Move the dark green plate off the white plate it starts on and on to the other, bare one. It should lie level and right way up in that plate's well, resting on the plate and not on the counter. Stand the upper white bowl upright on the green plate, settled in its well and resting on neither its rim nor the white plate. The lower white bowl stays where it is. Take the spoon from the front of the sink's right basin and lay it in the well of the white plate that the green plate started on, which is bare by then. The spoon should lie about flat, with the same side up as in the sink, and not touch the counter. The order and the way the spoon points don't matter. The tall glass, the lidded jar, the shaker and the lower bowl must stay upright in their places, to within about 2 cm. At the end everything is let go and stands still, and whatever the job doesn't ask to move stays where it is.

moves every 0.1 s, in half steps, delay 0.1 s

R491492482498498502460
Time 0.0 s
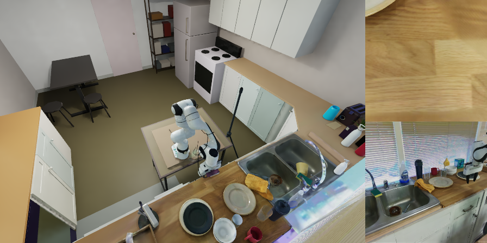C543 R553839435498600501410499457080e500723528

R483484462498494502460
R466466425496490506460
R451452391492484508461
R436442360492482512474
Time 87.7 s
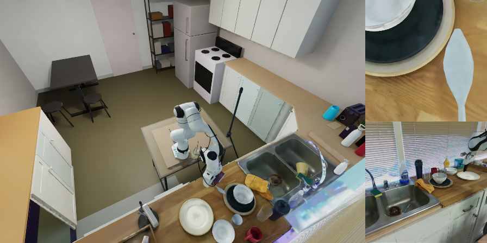C543 R557822405513598489433501426025e506724518

R393520343492524504500
R399528341492526502500
R401536343492528502500
R414554358492522502500
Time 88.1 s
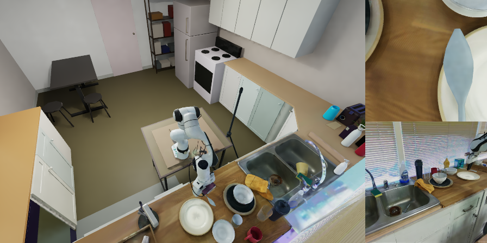C543 R539826386511598484423498436025e506726506

R426568374494514504500
R449586401496508504500
R464596419
R476588437
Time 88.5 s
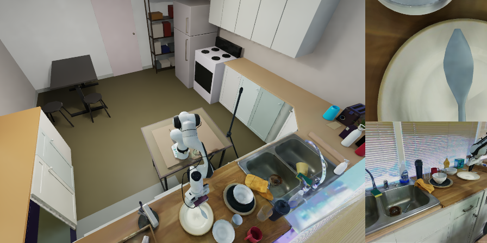C543 R528838371509598482418497443025e506731491

R480576447494496502500
R485554458494496502500
R489538466494496502500
R491526474494496502500
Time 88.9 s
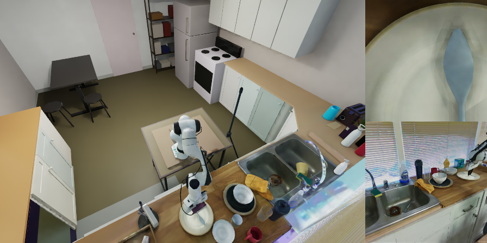C543 R525851366508598483417497444025e506736481

R495522478494496500500
R495510480496496500500
R495504482
R496500484
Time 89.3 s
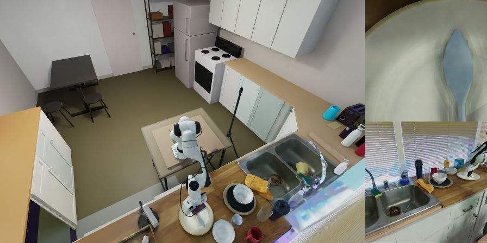C543 R525855365508598482417496444025e506738479

R496500484
R496500484496496500517
R496500484496496500517
R498500486496498500509
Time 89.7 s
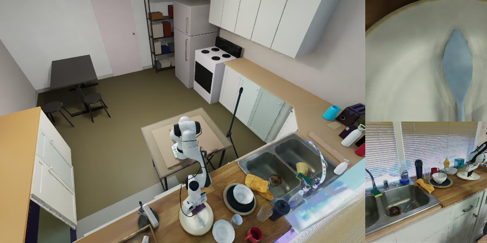C543 R525855364508598482418496443037e506738479

R502500488
R504498494
R504498498
hold
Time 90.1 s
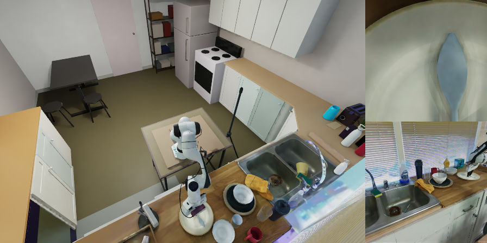C543 R524855363508598481418495443041e506738478

hold
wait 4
R500480502
R500460502
R498432512
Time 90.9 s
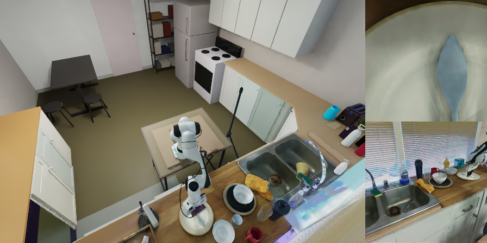C543 R524855362508598480418495443041e506738478

R497410524
R492392552
R488380574
R487386590
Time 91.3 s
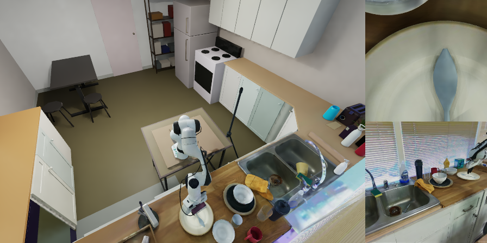C543 R524843362508597479419494442041e505735483

R485396602
R487416598
R489434588
R490454572
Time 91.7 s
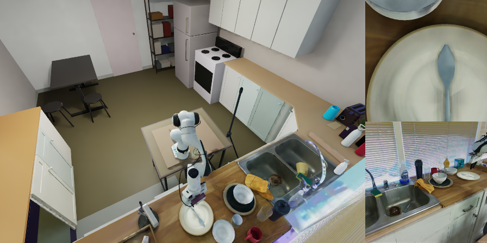C543 R523828372508597479419494442041e504728496

R494470558
R495484544
R497494534
R497500528
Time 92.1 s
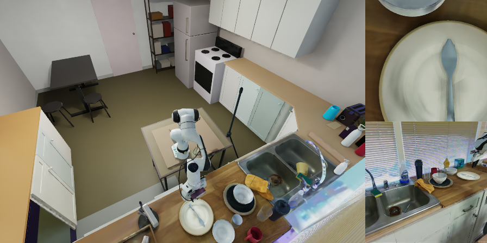C543 R522822377508597479419493442041e504726503

R497500526
R497498524
R499496522
R500494516
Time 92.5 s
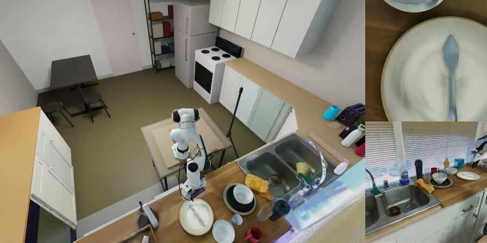C543 R522823378507598480419494442041e504726504

R500494510
R502498504
hold
R504504498
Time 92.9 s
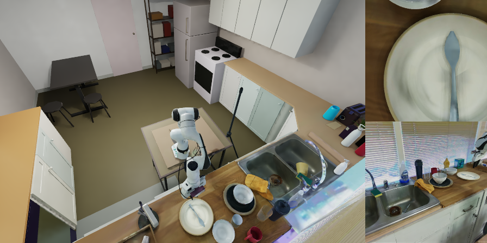C543 R521822380507598480418494442041e503725506

R506504498
R506502496
R504502496
R504502496
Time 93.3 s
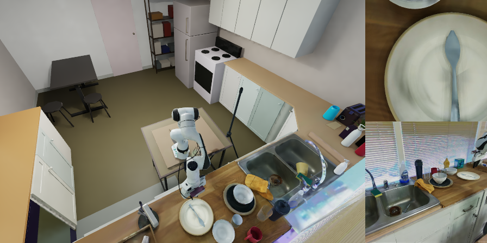C543 R521822381508598480418495443041e503725506

R504502496
R502502496
R502502494
R500502494
